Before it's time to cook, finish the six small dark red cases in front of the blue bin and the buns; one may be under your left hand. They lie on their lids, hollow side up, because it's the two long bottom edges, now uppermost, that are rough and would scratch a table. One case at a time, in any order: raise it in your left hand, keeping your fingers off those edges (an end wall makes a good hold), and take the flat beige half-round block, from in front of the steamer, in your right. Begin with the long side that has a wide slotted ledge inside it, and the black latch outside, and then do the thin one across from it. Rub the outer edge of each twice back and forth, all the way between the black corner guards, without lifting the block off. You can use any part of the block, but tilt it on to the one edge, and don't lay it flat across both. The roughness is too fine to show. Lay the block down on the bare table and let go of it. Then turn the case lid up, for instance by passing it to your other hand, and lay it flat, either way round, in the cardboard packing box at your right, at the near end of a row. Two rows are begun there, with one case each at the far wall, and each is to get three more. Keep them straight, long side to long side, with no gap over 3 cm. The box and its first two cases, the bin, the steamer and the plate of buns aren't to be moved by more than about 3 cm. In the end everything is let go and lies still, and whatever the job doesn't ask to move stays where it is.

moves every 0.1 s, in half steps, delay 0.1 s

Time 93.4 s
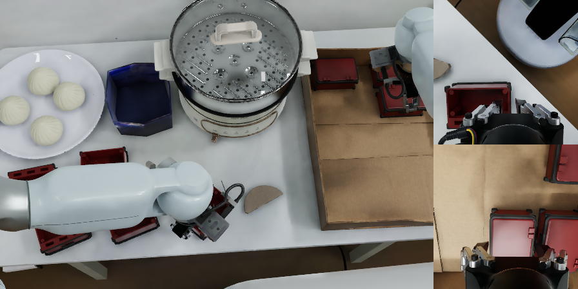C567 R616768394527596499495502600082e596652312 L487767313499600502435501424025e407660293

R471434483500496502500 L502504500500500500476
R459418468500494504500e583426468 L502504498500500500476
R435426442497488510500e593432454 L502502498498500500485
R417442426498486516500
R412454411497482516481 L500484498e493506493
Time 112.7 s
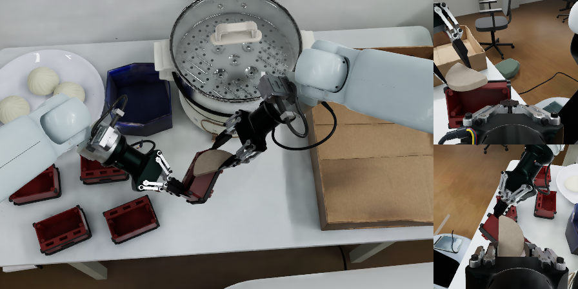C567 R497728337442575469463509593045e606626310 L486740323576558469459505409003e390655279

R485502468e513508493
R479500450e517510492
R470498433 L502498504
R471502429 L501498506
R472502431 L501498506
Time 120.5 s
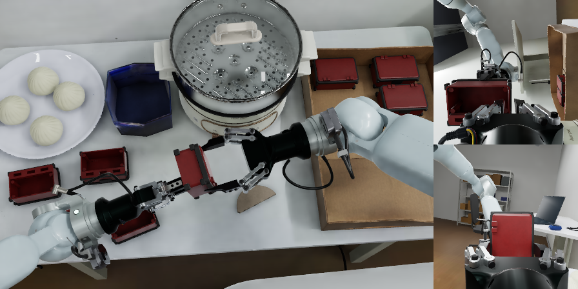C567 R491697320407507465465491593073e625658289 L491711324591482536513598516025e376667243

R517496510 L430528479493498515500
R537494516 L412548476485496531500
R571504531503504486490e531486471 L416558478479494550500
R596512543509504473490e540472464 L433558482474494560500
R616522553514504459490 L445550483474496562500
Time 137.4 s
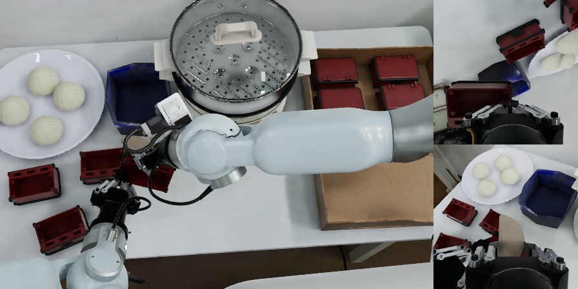C567 R464725342450583525573525564045e590642316 L453732338499548588406469516003e376659252

R573532491
R571532491
R565528492
R561526492
R547522494
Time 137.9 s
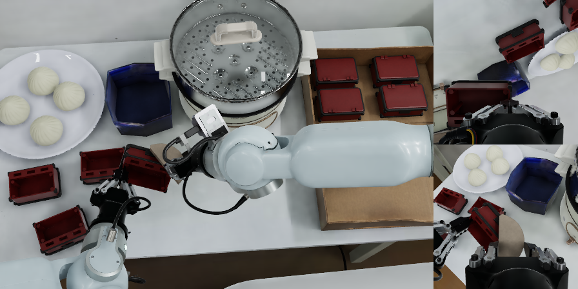C567 R477730340450583525573525564045e601643312 L453732339499548588406469516003e376659252

R539520496
R536500503494500495490 L500504498496498498499
R539482510491498491490 L502506496490494495499
R534470521501494490490 L511510495476484482499
R526470527511492489490 L523518490462476472499
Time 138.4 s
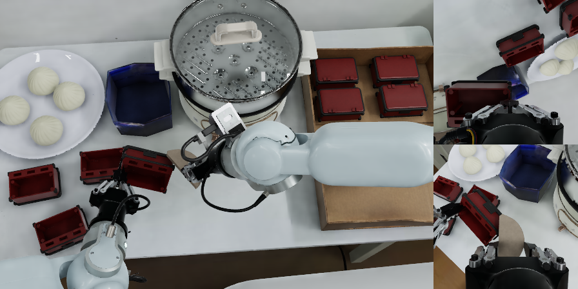C567 R485729340453586520572524565045e606639309 L452735337496557582404476512003e376659254

R523480512513490487490e495448506 L533512491457472466499
R520486506515486487490e493444505 L535512489453472463499
R520482506515482489490 L535508491453470465499e514510523
R522478506513482491490 L533508493453468465499e516514524
R523474512513482495490e515448487 L537510489453468463499
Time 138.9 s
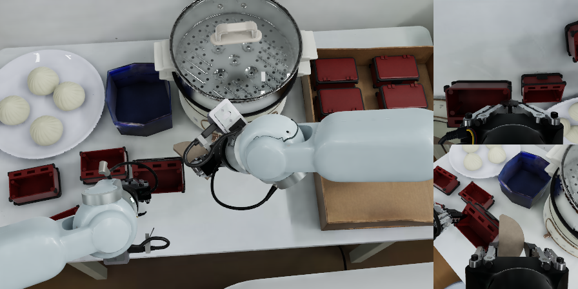C567 R489725341458588524564510576045e607629309 L460740332502588548401509487003e379660260

R523472516512480497490e515438485 L533510489453468465499
R524474522512476497490 L537506489453468465499
R520478524512472497490 L537504489451466465499
R516490524510464499490e509458487 L537502489451466465499
R512500521510458499490e499450492 L539500492451466465499
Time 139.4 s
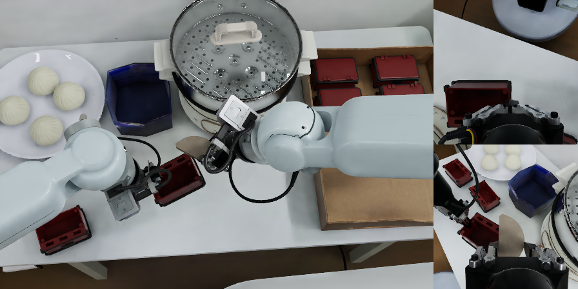C567 R490720341451585519541504591045e609620306 L470742327524597508417525451003e383663265

R517508516508452499490 L541500488449466465499
R514514503504446500490 L541500488449468465499
R524516498499444506490 L541496492449468465499e516512518
R529514493495440508490 L543494492447466465499e517514516
R537510495489446511490 L536494497453468467499
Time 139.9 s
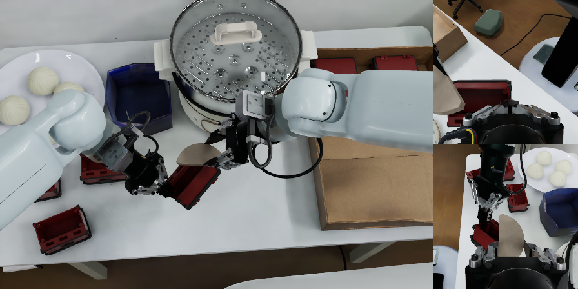C567 R493721336443582491489503599045e608615306 L481740323557579477444517419003e387667269

R534504497487452513490 L534496497455470470499
R522524504491472507490 L522500498470480481499
R505542507494488501490 L512504501485490491499
R500532498496494500490 L508498499494496495499e501490508
R504516502 L504502498e499488508
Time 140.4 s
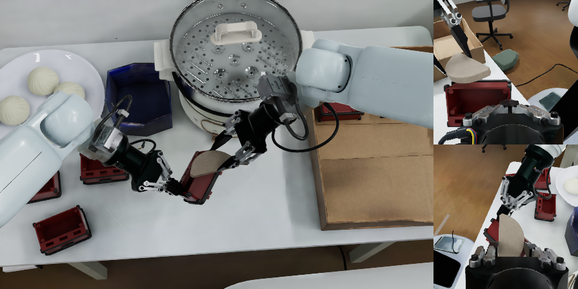C567 R497725334443576470464509593045e605618309 L486739323572563471459505409003e390671270

R504504504
R504504504
R504504502e506508499
R504504502
hold
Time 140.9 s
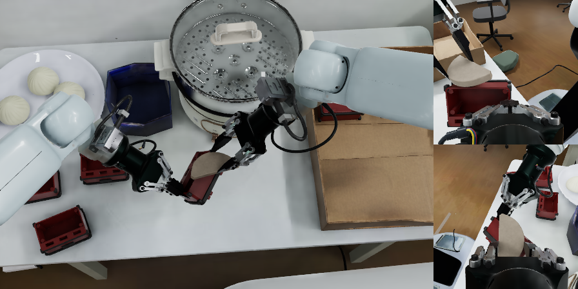C567 R497725334443577470464509593045e604620310 L486740323572563471458505409003e389670270

hold
hold
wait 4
R500504500
R500508502
R498510502
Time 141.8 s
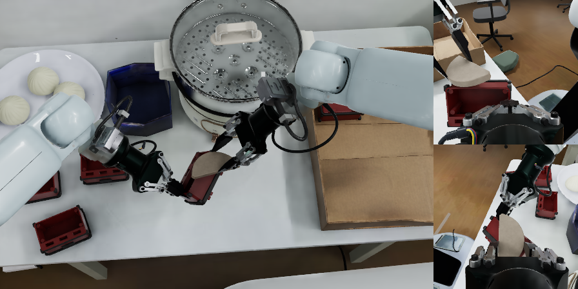C567 R498726335443577470464509593045e605620310 L486740323572563471459505409003e389670270

R496510500
R494510497
R496510500
R496510500
R496512500
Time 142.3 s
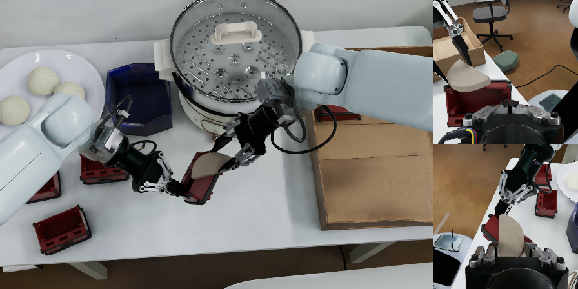C567 R497728335443577471465509593045e604622310 L486740323572563471459505409003e389670270

R500500500
R500500500 L502496500
L502496500
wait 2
R505500513
R511500527
R505502515
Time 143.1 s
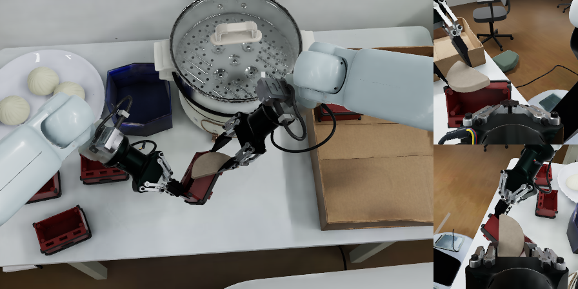C567 R498728336443576470464510593045e603622310 L486740323572563471459505409003e389670270

R495506491 L498502496
R485506466 L498502496
R479502448
R472500433 L504500502
R473502427e515512493 L504498504
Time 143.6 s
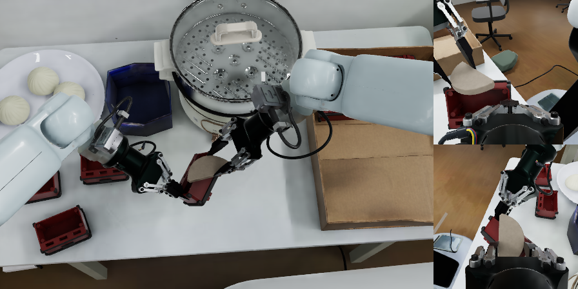C567 R494729331443577472465508594045e604622310 L486740322571563470458504409003e389669270

R475502427e515514493 L502498504
R473502429 L502498504
R478504436 L502498504
R480502440
R485502450
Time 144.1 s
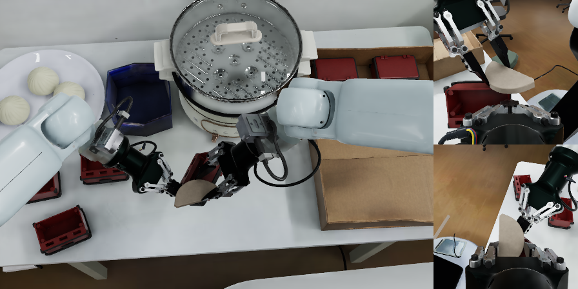C567 R490728321443577472465508593045e606623309 L486740323572563471459505409003e389670270

R500500500500500500490
R500500500500500500490
R502504520504506498490 L496502498
R501504506 L497502492
R503502506 L499502494
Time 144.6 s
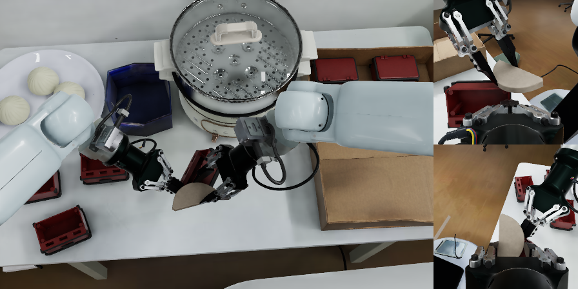C567 R489728319443577472465508593045e606623309 L486740324572563472459505409003e390669270

R503502508 L501502494
R503502508 L500502496
R501502494
R496502482500500500490
R493502469
R489502463496498500490 L500500504
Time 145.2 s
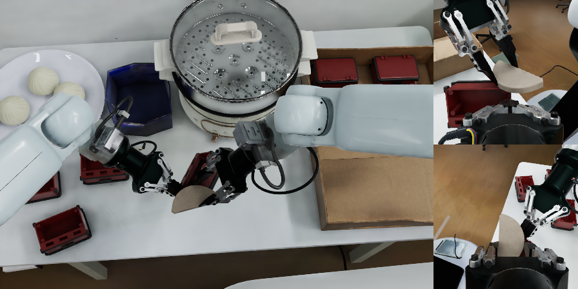C567 R488729317443578474466507594045e606623309 L486740322571563470458504409003e390670270

R498502478 L499498506
R504502498 L499498508
R514502523 L499498508
R522504542e508512497 L497500506
R529504557e508514497 L496502502
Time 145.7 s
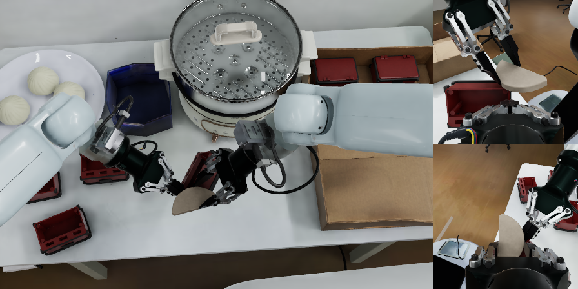C567 R489728318443577470464509593045e606623309 L486739323572563471459505409003e390670270

R528502565
R528500567
R526500563
R523500552
R518500544
